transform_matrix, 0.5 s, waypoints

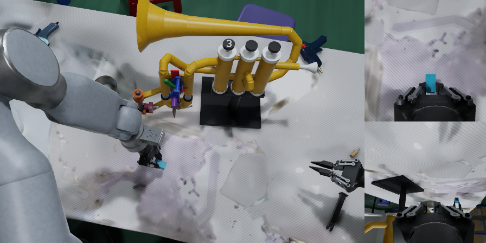R 437 -262 157, 25 84 -48, -96 28 -1, 13. L 374 193 61, -3 -28 -96, -100 9 1, 22. Camera 95 58 1046, 41 9 -91, 21 -98 0
right matrix: -0.124 -0.960 0.250 0.437 -0.466 0.279 0.840 -0.262 -0.876 -0.012 -0.482 0.157; gripper: 0.013
left matrix: -0.082 -0.996 -0.030 0.374 -0.956 0.087 -0.279 0.193 0.280 0.006 -0.960 0.061; gripper: 0.022

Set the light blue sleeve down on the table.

right gripper: 0.014
left matrix: -0.079 -0.996 -0.045 0.367 -0.890 0.091 -0.446 0.135 0.448 0.005 -0.894 0.049; gripper: 0.000
